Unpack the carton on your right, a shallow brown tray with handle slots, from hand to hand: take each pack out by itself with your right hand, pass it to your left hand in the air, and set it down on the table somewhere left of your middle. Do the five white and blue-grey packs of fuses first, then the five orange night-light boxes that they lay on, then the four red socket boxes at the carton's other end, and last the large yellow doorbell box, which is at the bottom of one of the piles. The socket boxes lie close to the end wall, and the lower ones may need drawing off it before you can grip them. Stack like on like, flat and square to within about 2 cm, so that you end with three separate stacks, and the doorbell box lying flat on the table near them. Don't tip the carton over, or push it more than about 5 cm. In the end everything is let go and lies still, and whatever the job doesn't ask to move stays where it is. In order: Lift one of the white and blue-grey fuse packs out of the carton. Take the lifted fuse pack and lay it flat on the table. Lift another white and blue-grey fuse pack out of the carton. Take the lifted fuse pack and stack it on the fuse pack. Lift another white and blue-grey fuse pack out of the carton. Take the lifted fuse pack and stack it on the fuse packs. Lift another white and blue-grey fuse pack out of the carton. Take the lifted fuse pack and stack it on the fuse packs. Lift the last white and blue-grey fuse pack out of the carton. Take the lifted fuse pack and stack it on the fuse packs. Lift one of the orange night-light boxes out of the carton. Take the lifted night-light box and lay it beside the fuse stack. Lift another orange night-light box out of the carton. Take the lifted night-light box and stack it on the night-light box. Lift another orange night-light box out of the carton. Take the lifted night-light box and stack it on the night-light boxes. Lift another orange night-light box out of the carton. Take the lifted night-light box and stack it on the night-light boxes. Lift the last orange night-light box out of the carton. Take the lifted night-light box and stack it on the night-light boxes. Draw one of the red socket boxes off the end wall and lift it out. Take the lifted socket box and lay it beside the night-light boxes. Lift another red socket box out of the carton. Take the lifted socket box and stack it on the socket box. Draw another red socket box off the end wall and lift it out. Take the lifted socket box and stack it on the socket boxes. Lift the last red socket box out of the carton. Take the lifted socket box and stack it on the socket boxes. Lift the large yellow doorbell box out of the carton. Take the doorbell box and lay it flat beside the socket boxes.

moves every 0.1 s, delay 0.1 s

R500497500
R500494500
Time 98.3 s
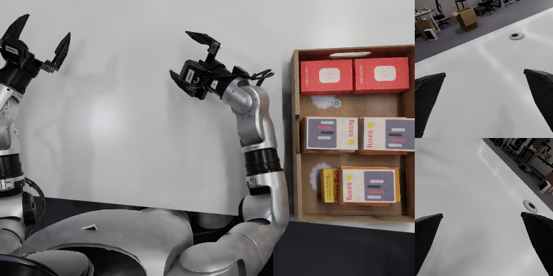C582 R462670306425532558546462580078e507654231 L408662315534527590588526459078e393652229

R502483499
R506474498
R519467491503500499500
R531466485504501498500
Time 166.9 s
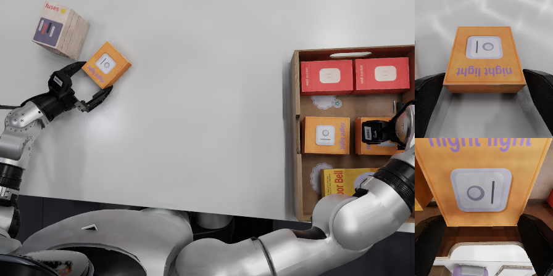C582 R567682262523597496506503600063e530622232 L422687295559552563572503430076e387649225

R500501500500500500488
R500500500500500500488
hold
R500495500 L500496499
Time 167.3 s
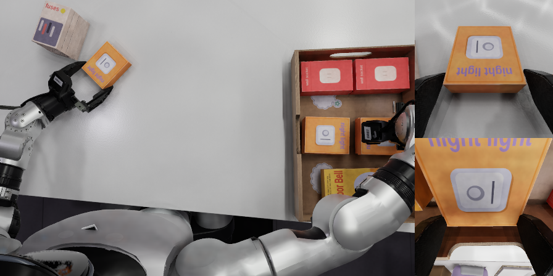C582 R567682262523597496505503600063e530622232 L422687295558552563572503431076e387649225

R500490500 L500491500
R500474501501500500490 L503474500500502501500
R500459503504501500490 L505460501501502502500
R493456508509500502490 L516444502504506505500
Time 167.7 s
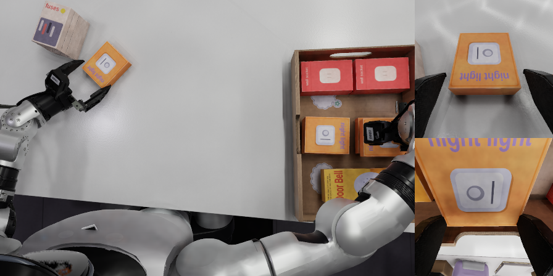C582 R568678261524597494506504600063e531621230 L421682295558553562571504430076e385647225

R484460516513499504490 L528435504507510507500
R465472533518498509490 L537442504510514511500
R450481546522498512490 L541457503510515513500
R435489556523498516490 L544477502511516515500
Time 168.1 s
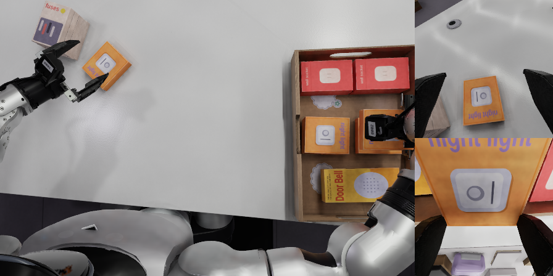C582 R562668266519598506505493600063e533617224 L431662297561552560560518423076e382641231

R430490560523499517490e499505504 L543488504512516517500
R426490559524499518490e498509509 L543496501512517517500
R427492551522499516490 L542497499512517517500
R426494540521499514490 L542498494512517517500
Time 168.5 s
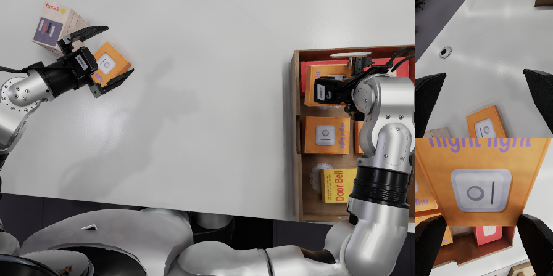C582 R537666287500595531507469595063e533620224 L446657298563555555538540416076e387637242

R428490533522499512490 L542497492513517517500
R429489525521499509490 L542497491513516517500
R429489520520499507490 L542496491513516517500
R435490515516500503490 L536497492511514516500
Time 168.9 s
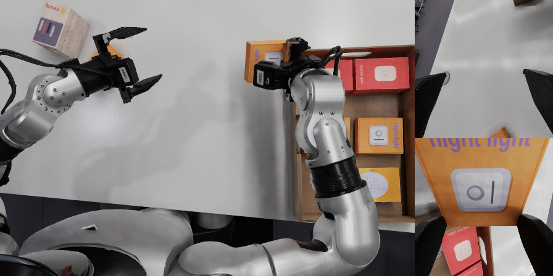C582 R510665298486585551512451586063e530627227 L460655295564559550511557419076e393633251

R442489514514500501490 L530498494510512514500
R459491510509501499490 L518500499507507510500
R473494507505501499490 L511500501505504506500
R489494504503501499490 L507502507503501503500
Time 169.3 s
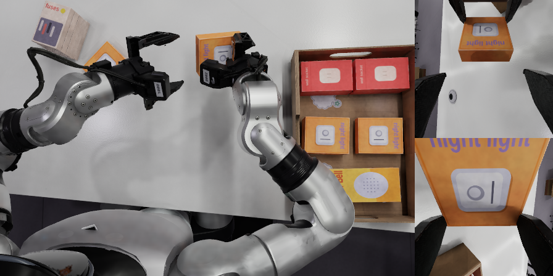C582 R491664302484578560512441580063e526634234 L469654292562563547491565425076e401629257

R495494503 L510504510
R498493503503500500490 L513507513
R498492504503500500490 L515509515
R498492504504500500490 L512507515
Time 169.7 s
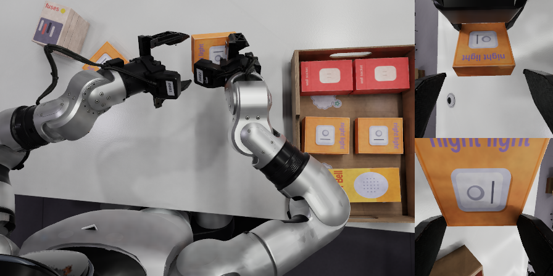C582 R490665302485579560512441580063e524634235 L473658294561564546489565425076e404630258

R498493503503499500490 L509503513
R499495502 L504499510
R500497502 L502496507
R500498501 L501495505
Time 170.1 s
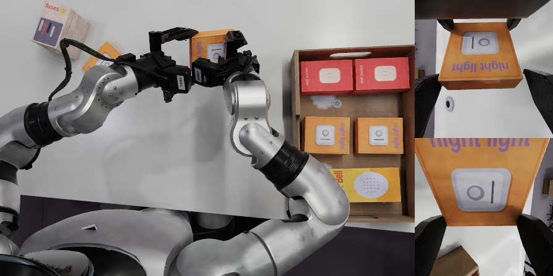C582 R489663303485577562511439579063e524634236 L476661297561564547489565425076e407631258

L502495504
L501495504
L501495504
L501496503
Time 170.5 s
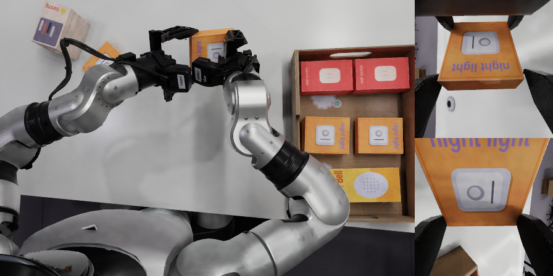C582 R489663303485577562511439578063e524634236 L476660297561564547489566425076e408631258

L501497502
L501498501
hold
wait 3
L500500500500500500473
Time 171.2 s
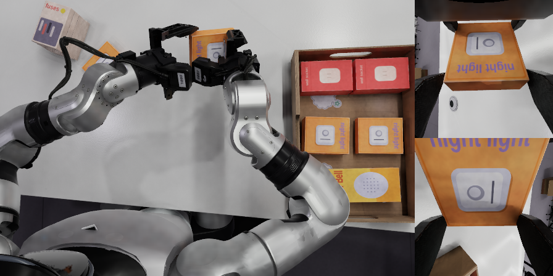C582 R489663303485577562511439578063e524634236 L476660298561563548489567426076e408630259

L500500500500500500473
L500500500500500500483
L500500500500500500486
L500500500500500500487
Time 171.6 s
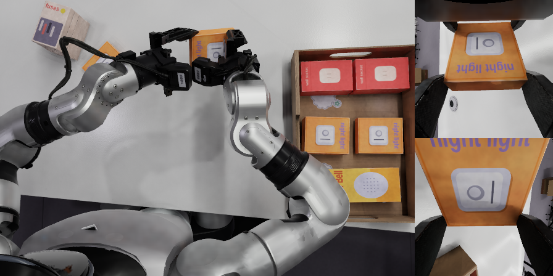C582 R489662303485577562511439578063e524634236 L476660298561563548489567426063e408630259

L500500500500500500488
L500500500500500500488
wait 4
R501500500500500500516
R501501500500500500516 L499500500
R508503500500500500511 L492498499499499499490
